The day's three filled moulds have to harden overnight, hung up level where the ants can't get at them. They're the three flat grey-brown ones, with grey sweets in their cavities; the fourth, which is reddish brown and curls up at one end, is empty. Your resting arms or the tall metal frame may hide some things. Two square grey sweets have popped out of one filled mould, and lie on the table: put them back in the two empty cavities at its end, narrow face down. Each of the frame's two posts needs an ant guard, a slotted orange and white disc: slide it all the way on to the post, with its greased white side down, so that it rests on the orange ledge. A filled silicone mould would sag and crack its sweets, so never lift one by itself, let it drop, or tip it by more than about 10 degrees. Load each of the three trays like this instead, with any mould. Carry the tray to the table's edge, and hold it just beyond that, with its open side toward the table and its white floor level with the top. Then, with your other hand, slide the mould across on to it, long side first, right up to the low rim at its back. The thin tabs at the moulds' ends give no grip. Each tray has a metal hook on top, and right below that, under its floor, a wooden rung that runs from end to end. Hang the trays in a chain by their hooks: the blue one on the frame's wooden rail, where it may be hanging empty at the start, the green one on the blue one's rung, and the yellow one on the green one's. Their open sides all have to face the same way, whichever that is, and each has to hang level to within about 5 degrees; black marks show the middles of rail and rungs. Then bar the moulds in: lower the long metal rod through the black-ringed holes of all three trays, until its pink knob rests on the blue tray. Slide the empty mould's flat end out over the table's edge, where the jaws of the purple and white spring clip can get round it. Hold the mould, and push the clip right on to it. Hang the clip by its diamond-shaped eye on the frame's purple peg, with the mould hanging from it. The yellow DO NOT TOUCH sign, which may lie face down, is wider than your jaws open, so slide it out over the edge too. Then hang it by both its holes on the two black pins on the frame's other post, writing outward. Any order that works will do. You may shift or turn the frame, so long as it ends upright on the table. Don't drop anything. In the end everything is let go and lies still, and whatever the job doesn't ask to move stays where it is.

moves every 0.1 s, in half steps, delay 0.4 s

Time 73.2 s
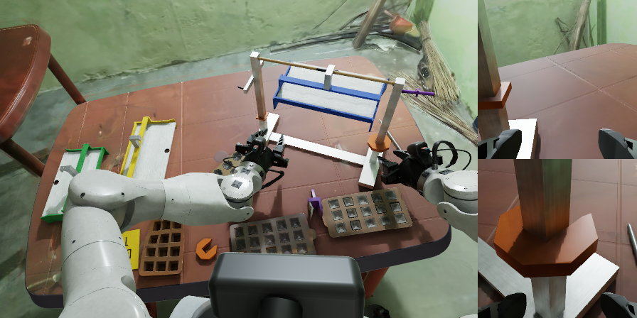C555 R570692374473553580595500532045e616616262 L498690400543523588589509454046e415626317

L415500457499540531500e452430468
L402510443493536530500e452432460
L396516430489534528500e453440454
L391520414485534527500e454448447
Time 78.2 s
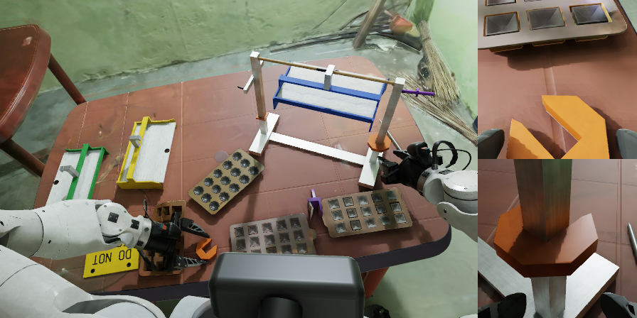C555 R570692374473553580595500532045e616616262 L448711324574567494493499400066e384599290

hold
hold
L500500502500500500460
L500500502500502500460
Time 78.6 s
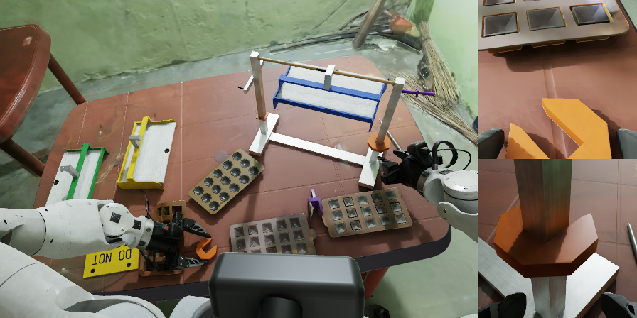C555 R570692374473553580595500532045e616616262 L449711324574567494493500400066e385599291

L500500502500500500460
L500500500500500500460
L500500500500500500460
L500488500
L500476500
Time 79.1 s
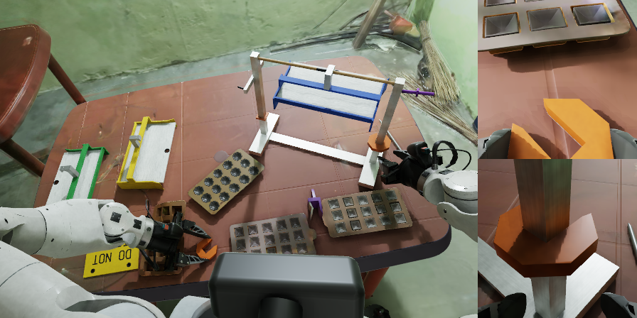C555 R570692374473553580595500532045e616616262 L449711324574567494492500400054e385599291

L500470500
L500470500
L502470500
L502470500
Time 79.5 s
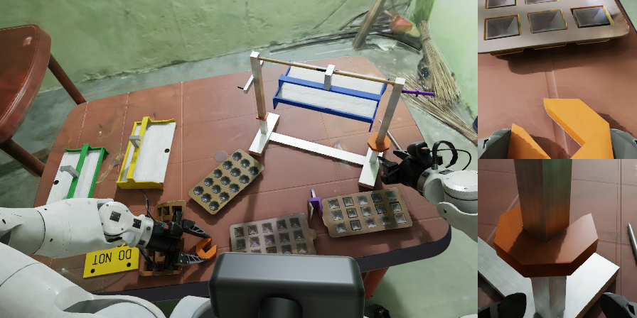C555 R570692374473553580595500532045e616616262 L449710324574567494492500400054e385598290

L502482500
L502494502
hold
hold
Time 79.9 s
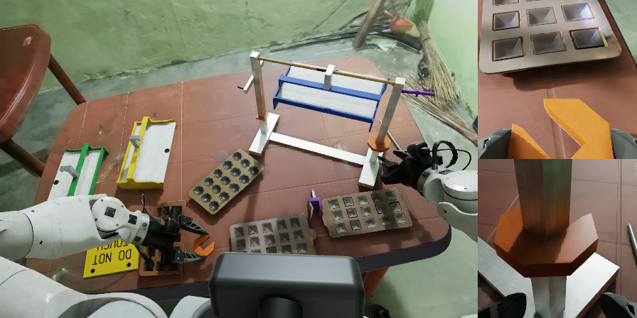C555 R570692374473553580595500532045e616616262 L449704324574567494492500400054e383595286

R493504495502500498500e500504500
R475514486503500493500e498512500
R450522472504500491500e496524501
R428522460506502491500e494534499
R420514452509504492500e491540496
